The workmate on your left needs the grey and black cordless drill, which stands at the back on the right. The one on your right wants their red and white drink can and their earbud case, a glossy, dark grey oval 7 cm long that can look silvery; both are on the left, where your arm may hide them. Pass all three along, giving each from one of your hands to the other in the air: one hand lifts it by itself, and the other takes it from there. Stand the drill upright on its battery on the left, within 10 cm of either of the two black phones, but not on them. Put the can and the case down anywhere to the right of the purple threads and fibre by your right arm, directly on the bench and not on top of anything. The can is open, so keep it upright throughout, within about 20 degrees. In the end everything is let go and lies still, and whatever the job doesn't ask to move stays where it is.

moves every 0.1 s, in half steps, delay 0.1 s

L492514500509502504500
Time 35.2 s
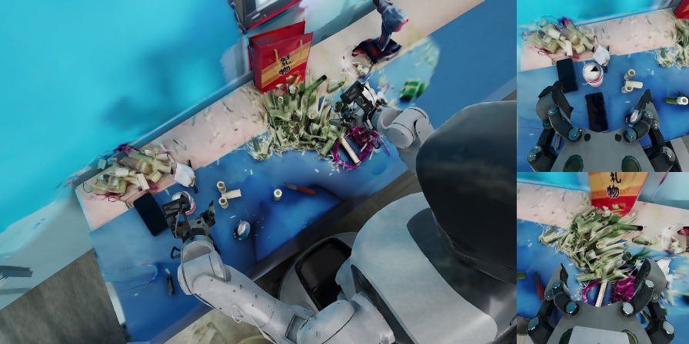C572 R566739386443560557570500571121e648733295 L448737301472561574593498537121e528729215

L484526500520502507500
L475556492529500509500
L469568493536502514500
L472572488533502510495e493492454
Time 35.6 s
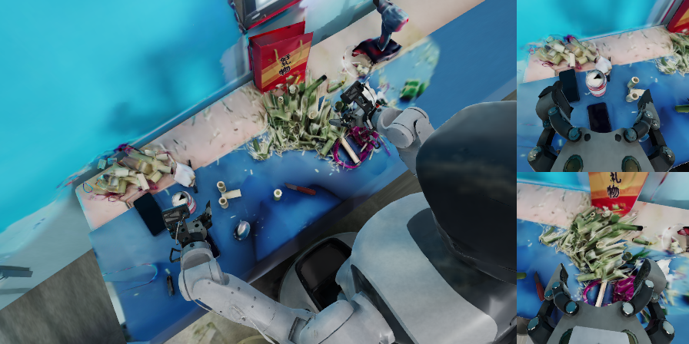C572 R566739386443560557570500571121e648733295 L443741303469542585594500534121e530729213

L475560490529502507495e471488449
L484548492516504506500
L491536496511502503500
L496516499507500502500
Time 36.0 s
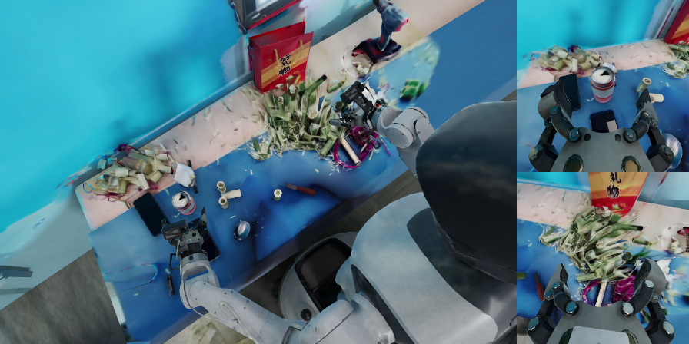C572 R566739386443560557570500571121e648733295 L439751301468523592594499533117e528728206

L499506502e486494485
Le488494484
L504506499
L501504498
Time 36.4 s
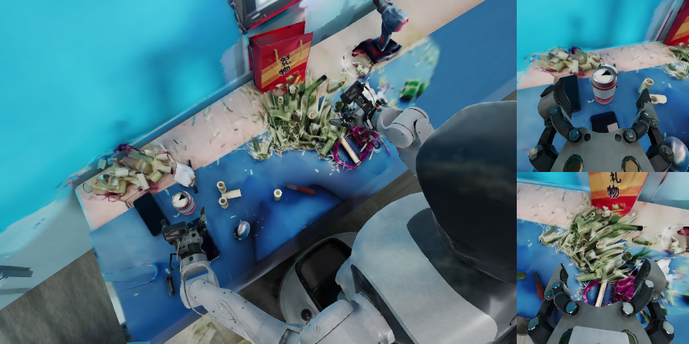C572 R566739386443560557570500571121e648733295 L438752302468521592594499533117e525727205

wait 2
L494518518
L489534538
L484540560500502500486
L478538567500502500486e448496542
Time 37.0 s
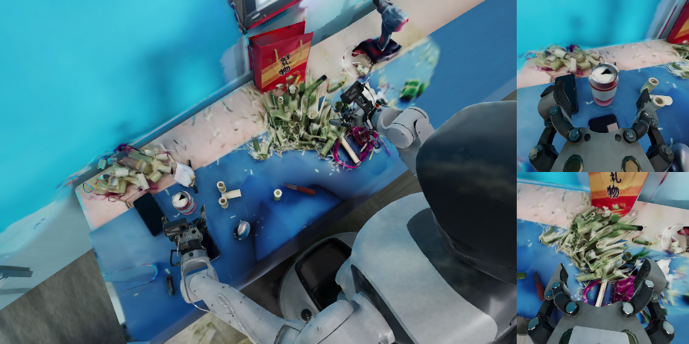C572 R566739386443560557570500571121e648733295 L436758308468521592594499533112e522727209

L481526556500500500483e457494533
L487516540500502500490
L495508520500502500460
L498500507500500500460
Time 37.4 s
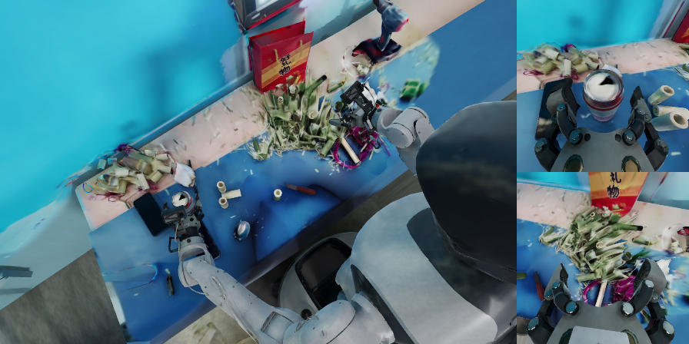C572 R566739386443560557570500571121e648733295 L433763316469521593595498532084e516726214

L499498502500500500460
L499500502500500500460
L499500502500500500460
L500500502500500500460
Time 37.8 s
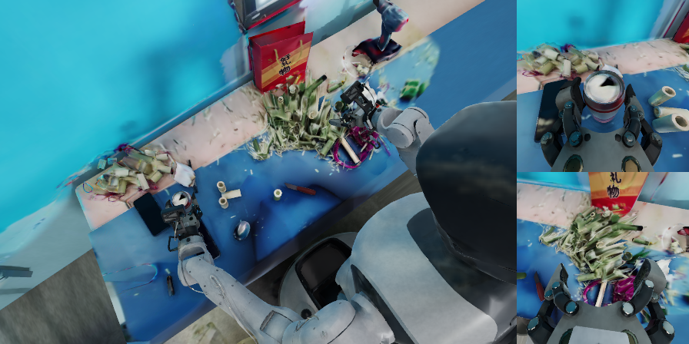C572 R566739386443560557570500571121e648733295 L433763316469521593595498532072e515726215

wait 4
L503474503
L505450505
L512410507
L519388512500502502490
